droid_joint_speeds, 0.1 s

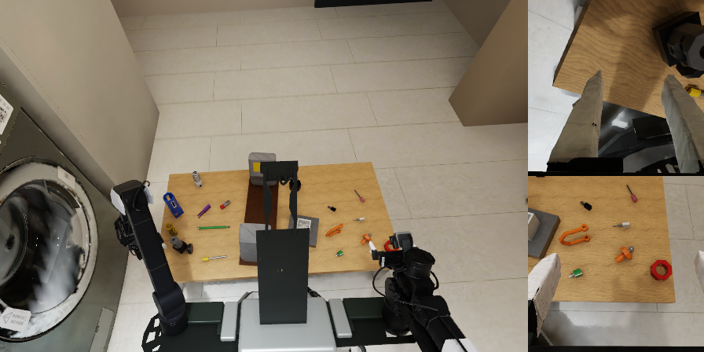R joints 1 1 2 -1 -2 -5, 142 -333 544, 87 -1 -50, 4 -100 8, 101. L joints 40 110 -36 -6 -30 3, 222 466 350, 15 -15 -98, 55 -81 21, 47. Camera -189 39 1439, 56 1 -83, -3 -100 -3

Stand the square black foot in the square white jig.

[0.00, 0.00, 0.00, 0.00, 0.00, 0.00, 0.00, -0.43, -0.14, -0.22, 0.32, 0.21, 0.46, 0.55]
